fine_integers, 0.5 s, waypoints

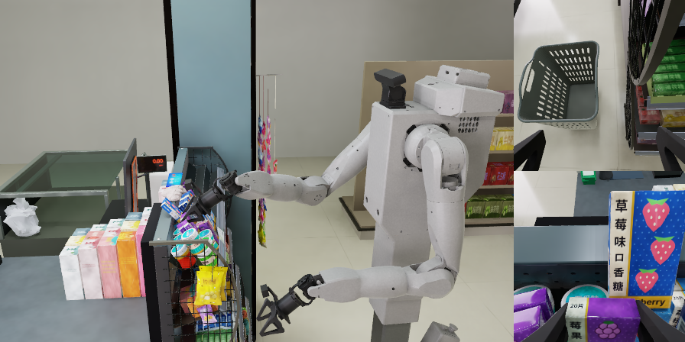R 843 46 143, 81 -3 -59, -4 -100 -1, 51. L 600 280 -161, 78 6 -62, -3 -99 -14, 89. Base. Camera 768 1517 846, -11 -93 -34, -99 12 0
84300,4592,14307,27874,-669,14237,5135,60040,27993,-16123,-27250,1409,-13121,8928,0,0,0

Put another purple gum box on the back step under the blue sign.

83328,3860,19275,27624,36,15347,4021,60038,27990,-16106,-27252,1412,-13106,8928,0,0,0
